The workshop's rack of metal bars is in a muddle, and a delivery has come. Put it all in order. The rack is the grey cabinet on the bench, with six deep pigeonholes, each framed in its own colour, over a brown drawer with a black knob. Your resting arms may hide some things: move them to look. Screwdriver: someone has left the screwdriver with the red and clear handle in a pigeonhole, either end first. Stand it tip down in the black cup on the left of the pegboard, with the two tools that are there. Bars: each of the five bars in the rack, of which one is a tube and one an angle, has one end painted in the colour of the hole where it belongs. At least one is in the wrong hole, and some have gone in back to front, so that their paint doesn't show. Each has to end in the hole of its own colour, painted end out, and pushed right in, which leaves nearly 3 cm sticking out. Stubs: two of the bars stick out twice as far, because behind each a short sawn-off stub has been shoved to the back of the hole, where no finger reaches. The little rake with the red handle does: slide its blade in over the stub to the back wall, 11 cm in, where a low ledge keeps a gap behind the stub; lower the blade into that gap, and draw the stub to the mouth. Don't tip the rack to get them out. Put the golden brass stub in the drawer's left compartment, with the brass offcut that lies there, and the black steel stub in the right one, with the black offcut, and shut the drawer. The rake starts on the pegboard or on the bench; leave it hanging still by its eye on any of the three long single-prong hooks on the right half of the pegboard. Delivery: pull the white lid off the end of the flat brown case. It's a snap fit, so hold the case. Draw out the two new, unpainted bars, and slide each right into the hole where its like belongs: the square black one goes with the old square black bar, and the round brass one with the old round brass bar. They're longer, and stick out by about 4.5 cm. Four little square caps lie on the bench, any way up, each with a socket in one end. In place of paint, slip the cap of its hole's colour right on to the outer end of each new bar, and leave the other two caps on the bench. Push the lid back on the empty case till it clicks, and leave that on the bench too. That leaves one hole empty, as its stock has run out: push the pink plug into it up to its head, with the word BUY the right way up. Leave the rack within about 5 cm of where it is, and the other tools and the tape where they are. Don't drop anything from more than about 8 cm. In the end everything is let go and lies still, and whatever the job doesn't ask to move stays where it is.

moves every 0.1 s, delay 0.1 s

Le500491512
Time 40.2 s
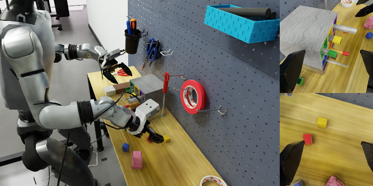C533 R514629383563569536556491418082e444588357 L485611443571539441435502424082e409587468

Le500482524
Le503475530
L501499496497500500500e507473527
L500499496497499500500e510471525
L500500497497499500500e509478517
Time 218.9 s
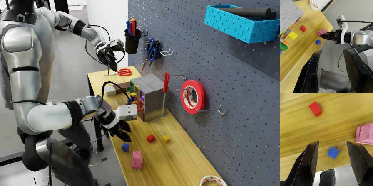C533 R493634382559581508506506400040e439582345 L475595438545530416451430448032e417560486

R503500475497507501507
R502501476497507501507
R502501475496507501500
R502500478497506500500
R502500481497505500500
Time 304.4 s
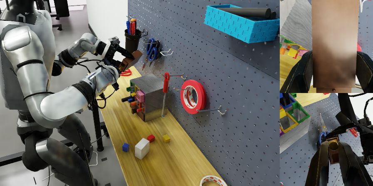C533 R480592426514537592440430537012e450574344 L493589439588547498545415471051e416596447

R483500475
R485500479
R485498479 L500499502
R483499474 L500499502
R485499479
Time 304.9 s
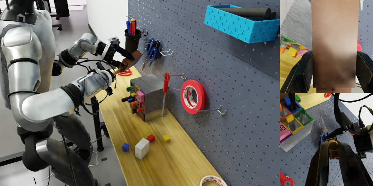C533 R474593415514537592441429538012e443569337 L493589438588548497545416470051e416596447

R487498481
R487499481
R485499479
R491499488
R493499490
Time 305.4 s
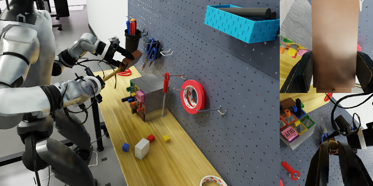C533 R468593407514537592441429538012e434562331 L493589438588547497544415471051e416596447

R494499490
R493499489
R494499491
R495499492
R496499493
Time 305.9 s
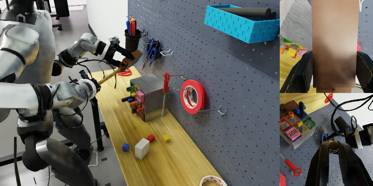C533 R466593403514538592440430538012e430557330 L493589438588547497544415471051e416596447

R496499493
R495498494
R496497496
R498497499
R499497501
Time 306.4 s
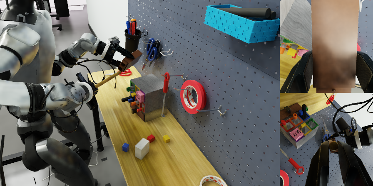C533 R465593400515539591440430539012e428555329 L493589438588547497544415471051e416596447

R499498501
R499498501
R499498501
R499498501
R499498501
R499498501
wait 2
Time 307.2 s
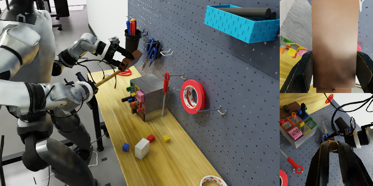C533 R465592400514538591440430538012e427556329 L493589438588547497544415471051e416596447

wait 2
R497511504505505505490
R494522507509511509490
R493533508511515511490
R492538508510515512490
R494541509510513512490
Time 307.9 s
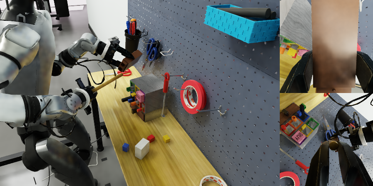C533 R463600403527527593455419537012e422566333 L493589438588547497544415471051e416596447

R496543510510512512490
R496532508507508509490
R497533508506507508490
R500535510507507508490e506521517
R502538511508508508490e509523519
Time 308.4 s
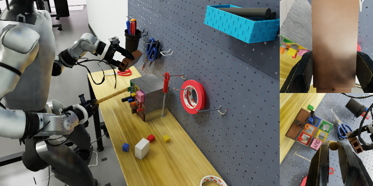C533 R465615406539518590471410531012e417578341 L493589438588547497544415471051e416596447

R500538509507507509490
R499533509507507509490
R498530508506505508490
R498524507505504506490
R497520507504503505490
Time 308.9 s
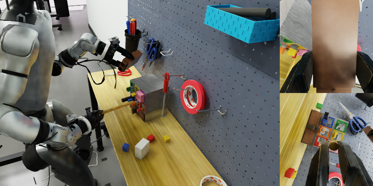C533 R467629409549514586483405525012e420587349 L493589438588547497544415471051e416596447

R496512506503501504490
R498507507502499503490e510503503
R500504508501498502490e512502501
R501503509
R500504509
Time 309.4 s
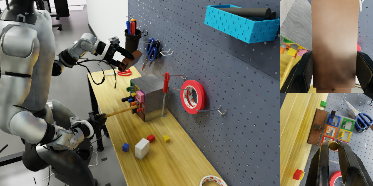C533 R469632410551514585486404524012e423589352 L493589438588547497544415471051e416596447

R501504509
R501504510501498501490
R499503508501497502490
R497502507501497502490
R495500507501497502490
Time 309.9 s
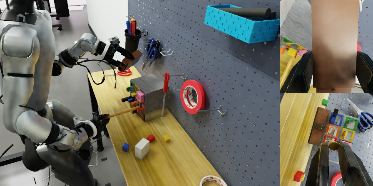C533 R472633411551514585486404524012e426590354 L493589438588547497544415471051e416596447

R494500506
R494500507
R494500506501498501490
R494501506
R494501506501498501490
R494501506501497501490
R494500506501497501490
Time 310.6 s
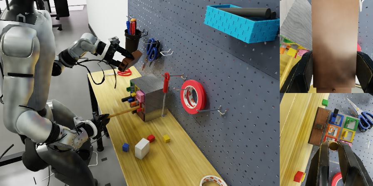C533 R472633411551514585486404524012e426590354 L493589438588547497544415471051e416596447

R494500506501497501490
R494500507501497501490
R494500507501497501490
R494500506501497501490
R494500506501497501490
R494500507501497501490
R494500506501497501490
R494500506501497501490
R494500507501497501490
R494500507501497501490
R494500506501497501490
R494500507501497501490
R494500507501497501490
R494500507501497501490
R494500507501497501490
R494500506501497501490
R496500505
R497500504
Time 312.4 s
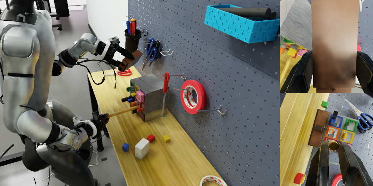C533 R471633412550514586486404524012e426590354 L493589438588547497544415471051e416596447

R498500503
R498500503
R498500502
R498500502
R498500503
R498500503
R498499503
R498499503
R498499503
R498500502
R498500502
R498500502
R498500502
R498500502
R499500502
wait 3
R500498499
R502497496
R503497495
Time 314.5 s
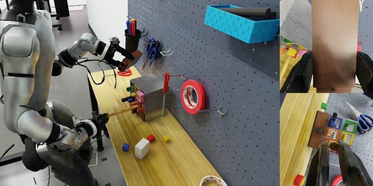C533 R471633412548514586486404523012e426590354 L493589438588547497544415471051e416596447

R504498494
R505498493
R506497493
R510497498
R512497502
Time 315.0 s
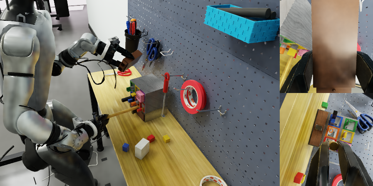C533 R472632410548514587486404523012e427589353 L493589438588547497544415471051e416596447

R513499503
R509501501
R508501500
R508500501
R510500502
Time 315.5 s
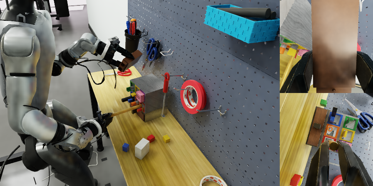C533 R475632412548514587486404523012e429590354 L493589438588547497544415471051e416596447

R511500502
R510500501
R507500500
R504500499
R504500499
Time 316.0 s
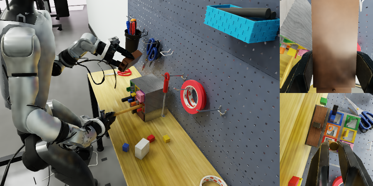C533 R477632413548514587486404523012e431590355 L493589438588547497544415471051e416596447

R504499498
R504499498
R503499498
R503499498
R504499498
R504499498
R503499498
R504499498
R504499498
R503499498
R516500507499502500490
R527501515499502501490
R528503515498502502490
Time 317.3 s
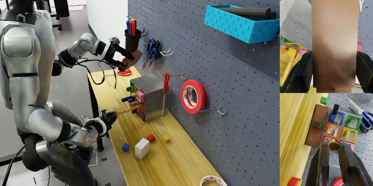C533 R481632416548514587486404523012e434590357 L493589438588547497544415471051e416596447

R524505512498502503490
R521505509498502503490
R521503509
R517502507
R515501506
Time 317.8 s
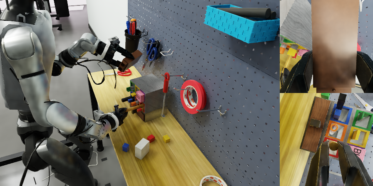C533 R490634422548517586488404526012e441591364 L493589438588547497544415471051e416596447

R511500504
R510500502
R510500502
R509500502
R509500502
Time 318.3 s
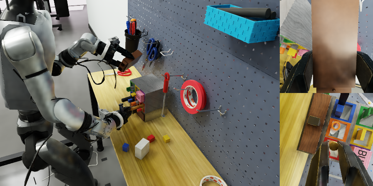C533 R493634424548517586488404526012e445591368 L493589438588547497544415471051e416596447

R509501502
R509501502
R506501500
R504500499
R504500499
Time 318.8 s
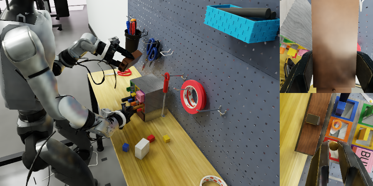C533 R495634425548516586488404525012e446591370 L493589438588547497544415471051e416596447

R504500499
R504500499
R503500499
R503500499
R503500499
R503500499
R503500499
R503500499
R503500499
R503500499
R503500499499502501524
R503500499499501501524
R502499499501501500518
R501501498
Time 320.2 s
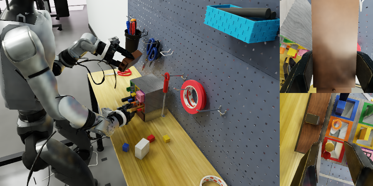C533 R495634425549518586489404526034e446591370 L493589438588547497544415471051e416596447

hold
R501498500
R501498500
R494496488
R486496474
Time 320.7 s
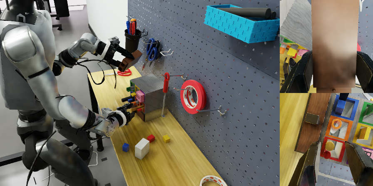C533 R495634424549517585490404525034e445591368 L493589438588547497544415471051e416596447

R489495473502504506500
R498493483505507512500
R504495486507510517500
R505498482506511519500
R505500481506512519500
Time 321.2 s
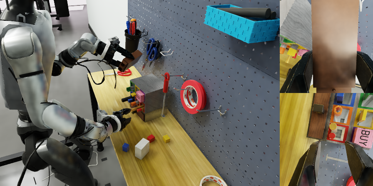C533 R493633413555523581509403522034e439590359 L493589438588547497544415471051e416596447

R505499481506512519500
R505499481506512519500
R504499481506511519500
R504499481506511519505
R504499480506512518505
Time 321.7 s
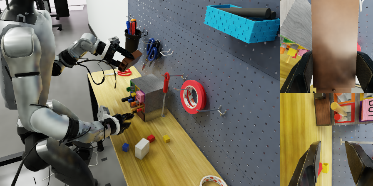C533 R494634406560534573540409510036e435590355 L493589438588547497544415471051e416596447

R505499480506512518500
R505499479506512518500
R505500478506512519500
R504500478506512519500
R505500479505512519500
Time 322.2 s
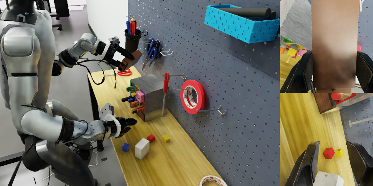C533 R495634398560545566564424494039e432589353 L493589438588547497544415471051e416596447

R504500478505512519500
R504500478505513519500
R504500477505513519500
R504500478505513519505e502494491
R503501477505512519505e504494491
